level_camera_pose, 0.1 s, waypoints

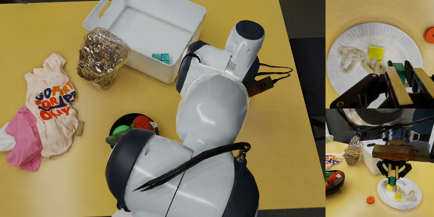R 206 904 448, 0 100 0, -91 0 -41, 22. Camera 1014, 0 92 40, 100 0 0
R552726362500600500409500459022

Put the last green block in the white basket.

R552719362500600500409500459000
